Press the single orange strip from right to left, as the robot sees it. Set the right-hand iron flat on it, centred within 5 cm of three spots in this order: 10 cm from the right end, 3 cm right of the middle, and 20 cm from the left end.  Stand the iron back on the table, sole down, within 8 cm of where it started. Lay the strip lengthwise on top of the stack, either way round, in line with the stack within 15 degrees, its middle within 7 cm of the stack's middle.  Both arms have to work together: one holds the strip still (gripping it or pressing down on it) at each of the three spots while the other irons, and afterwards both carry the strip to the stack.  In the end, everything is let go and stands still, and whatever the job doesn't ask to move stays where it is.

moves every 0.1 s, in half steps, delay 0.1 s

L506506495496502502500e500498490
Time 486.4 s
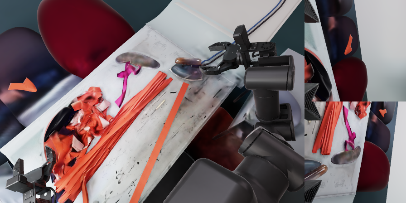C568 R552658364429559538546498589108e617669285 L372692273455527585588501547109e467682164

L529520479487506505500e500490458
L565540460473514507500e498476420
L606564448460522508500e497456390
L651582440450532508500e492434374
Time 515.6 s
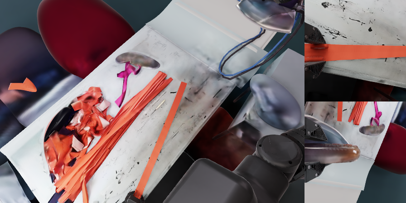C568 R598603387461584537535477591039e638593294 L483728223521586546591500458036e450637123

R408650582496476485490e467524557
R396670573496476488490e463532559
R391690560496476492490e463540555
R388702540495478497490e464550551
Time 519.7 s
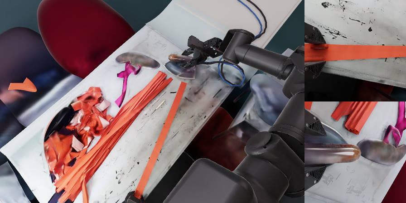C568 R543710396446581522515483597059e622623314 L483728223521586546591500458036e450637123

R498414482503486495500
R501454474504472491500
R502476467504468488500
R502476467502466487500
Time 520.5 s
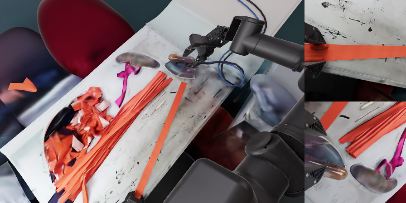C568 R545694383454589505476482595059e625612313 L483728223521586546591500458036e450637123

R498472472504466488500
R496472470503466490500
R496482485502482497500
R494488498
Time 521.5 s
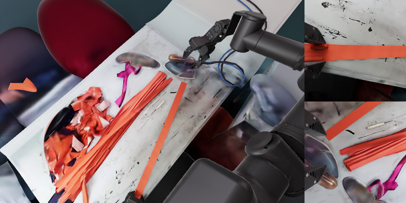C568 R545689377462592497452483586059e625613313 L483728223521586546591500458036e450637123

R499578474501472491500e485550511
R495608459500460486500e474564516
R493626441499450480500e463568518
R486622434501444478500e453564521
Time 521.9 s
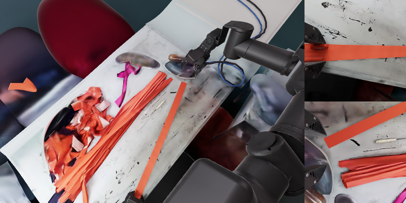C568 R545707371472596490432488572059e621622316 L483728223521586546591500458036e450637123

R488604437501444478500e452552520
R492580453501454481500e456538518
R496546475502472487500e470522511
R497516490501488496500e488508504
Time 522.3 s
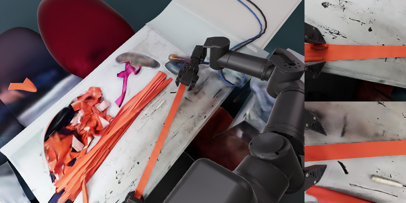C568 R544726359491598484410499543059e613632319 L483728223521586546591500458036e450637123

hold
hold
hold
hold
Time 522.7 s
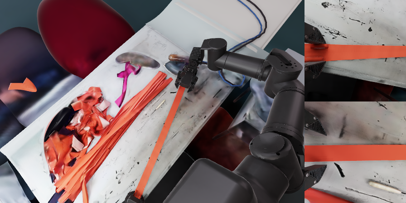C568 R544728359493598484409500540059e611632319 L483728223521586546591500458036e450637123

R502500501
R503502500
R506502499
R508504499
R507504497
R508504496500498500500
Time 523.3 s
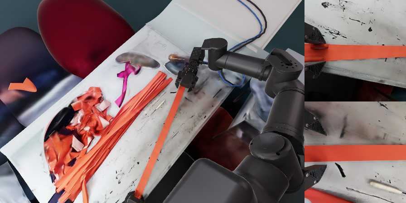C568 R544728359492599485409499540059e612632319 L483728223521586546591500458036e450637123

R505506496
R505508496
R502508497
R501508498
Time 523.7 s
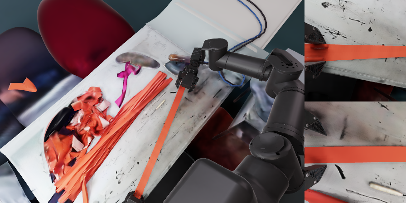C568 R545728359492599485408499540059e612632319 L483728223521586546591500458036e450637123

R501508498
R502508497
R502510497
R504510498
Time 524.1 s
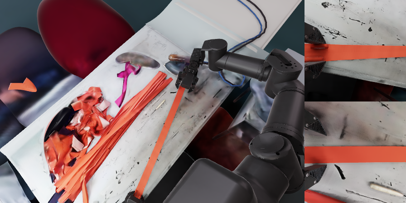C568 R545729359492599485408499540059e612633319 L483728223521586546591500458036e450637123

R502508497
R501508498
R501510498
R500500500
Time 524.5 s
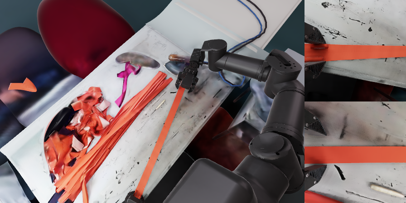C568 R545730359492598485408499540060e611633319 L483728223521586546591500458036e450637123

hold
hold
hold
R500498500500500500493
R500494500500500500493
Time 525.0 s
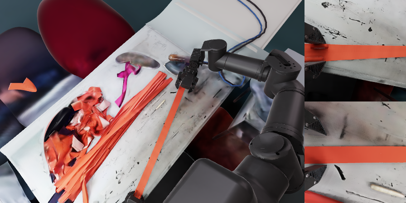C568 R545730359492598485408499540060e611633319 L483728223521586546591500458036e450637123

R498494499500500500483
R498496499500500500486
R499496502500500503472
R499498502500500503477
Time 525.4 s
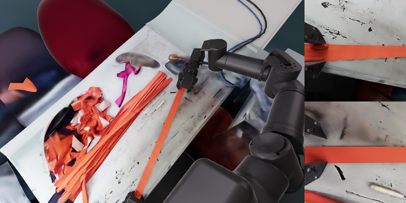C568 R545729359493599485408499540043e611633319 L483728223521586546591500458036e450637123

R500500500500500500484
R501502498500500500488
R501502498500500500488
R501502498500500500488
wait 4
R501488498 L498488499
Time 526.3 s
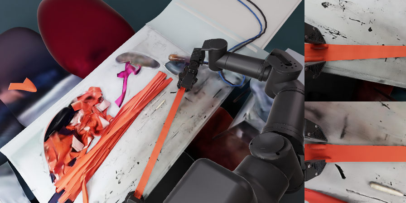C568 R545729359492599485408498540036e612632319 L483728223521586546591500458036e450636123

R500474497 L498474499
R480452503500504500490 L467452516503504500490
R459436510502508501490 L432440530503508500490
R445430512500508503490 L409436538503510502490
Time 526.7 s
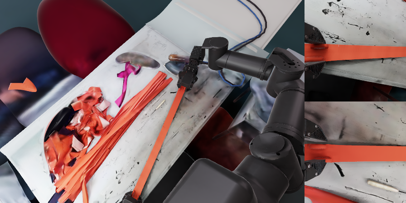C568 R543723358493598484409500542036e612631319 L479722224523586545590499457036e449633123

R442432513500508503490 L402436538502508504490
R441432514503508502490 L402436538502508504490
R440432512503508502490 L401434543503508502490
R441430510500508503490 L401432543503508502490
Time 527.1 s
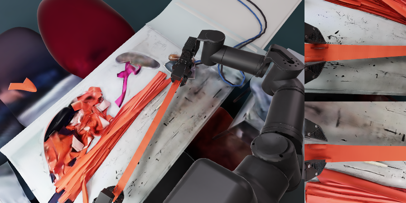C568 R533711360492599485412500548036e609630321 L461709230526586543587499451036e444629125

R443430511500508503490 L402432541503508502490
R442430513502508504490 L405432540503510502490
R443432511502508504490 L405434540503510502490
R457462509 L432464530502506504490
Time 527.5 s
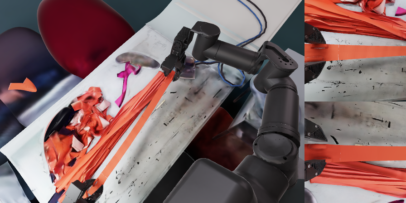C568 R522699362490598485416500554036e603631324 L442697237529586542584499445036e437622131

R473490507 L460496518
R487508505501502498490 L479512512501504498490
R488510504e488492506 L480514511
R486510502500502500490e488490506 L480514511
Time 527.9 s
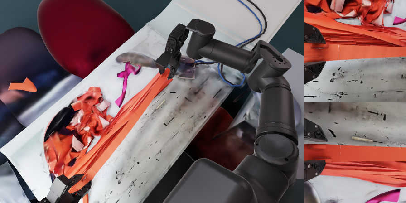C568 R517697363490598486416499555036e598631325 L432695241528586542582501443036e433616136

R488508506 L480514511500504500490
R487510505500504500490 L480514511
R488506504 L487510508
R488506504 L487510508500504497490
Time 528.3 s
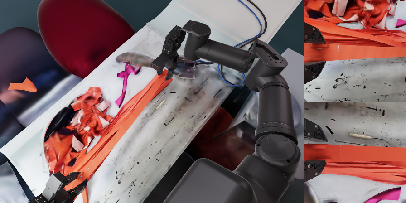C568 R515699363490598486417499556036e596631326 L428698243529586541581501442036e430613140

R487508505502502501490 L483512510
R487510505 L480514508
R487512505500504500490 L483514510500504500490
R485512504 L482514512
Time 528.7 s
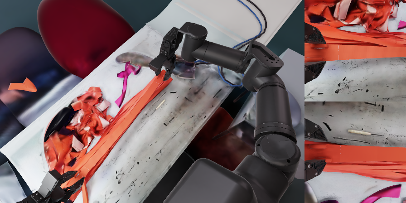C568 R512701363489598486418499558036e594632326 L423700245530586541580500440036e427610144

R486512502e488494504 L482516512
R487512505502502501490e489494505 L479516512501502498490
R491506506 L486510510
R490510503500502500490 L490512507
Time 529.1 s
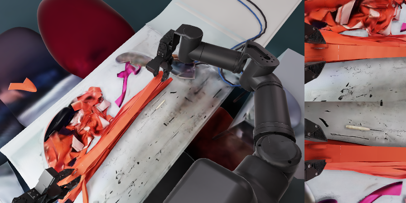C568 R509704364489598487419499559036e591632327 L418703246530586540580501439036e425608149

R491516506 L492518511501504498490
R492522504500502500490 L489522512
R492524501 L489524509
R492524501501502498490 L489524509501502498490
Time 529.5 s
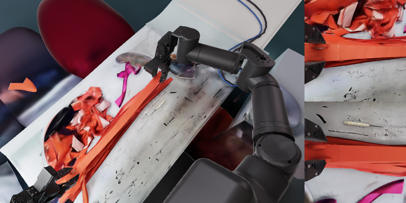C568 R507708364488598487420499560036e589634327 L415707247531586540579500438036e423607153

R496516502 L494516508
R499518502 L498518506
R500526503 L501522508
R502532501 L503528507
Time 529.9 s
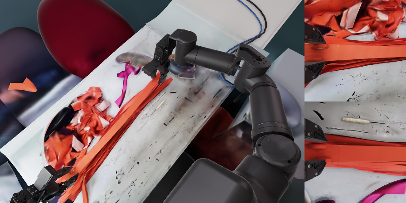C568 R506712364489599487420499561036e587635326 L413711248531586540578500438036e422608157

R502530501 L504528505
R500524503 L505524503
R502520501 L505520503
R503512502500502500519 L505510506501502498519
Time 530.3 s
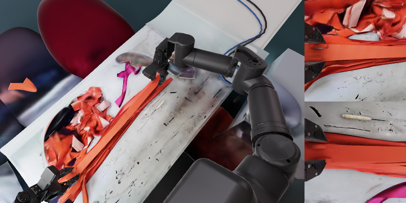C568 R506717364489599487420499561036e586637326 L413716248531586539578500438036e421609159

R503504502500502500519 L505502506501502498519
R500500503500500500515 L504496508503502500515
R500500503500500500506 L507496507501502498506
R499468502 L508468506
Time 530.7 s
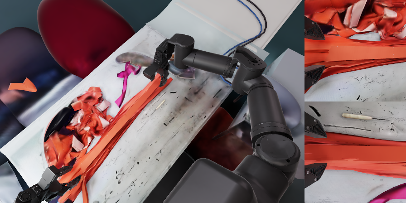C568 R506718365489599487421499561053e586637326 L412717248531587539578500437053e421609160

R500438500 L505438506
R500404510500500503522 L498406503503500502522
R506390516500500503522 L492392497503500502522
R501426516503500502516 L496428502504500501517
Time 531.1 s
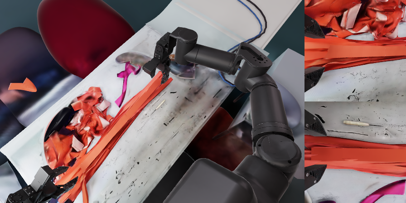C568 R507706364490598486421501561064e588634327 L413704247532587538578499437064e423607155

R496472509503500502506 L499472509504500501506
L505498503
L504500501
L504500501
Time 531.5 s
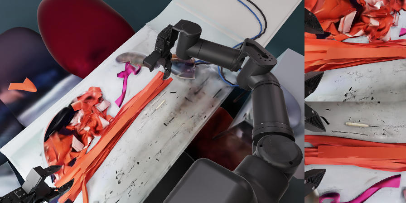C568 R507700366489598487421499561075e589631327 L412698247531586540578501438076e424606151

L504500501
L503498502
hold
hold
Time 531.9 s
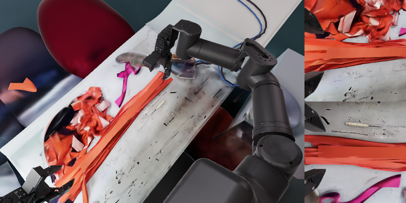C568 R507700366489599487421499561075e589631327 L412698247531586540578501438076e424606151

hold
hold
hold
hold
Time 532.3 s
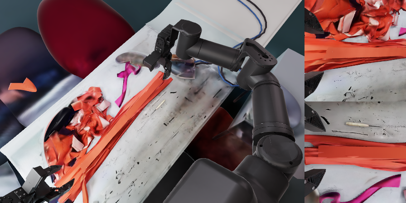C568 R507700366489599487421499561075e589631327 L412698247531586540578501437076e424606151

hold
hold
hold
hold
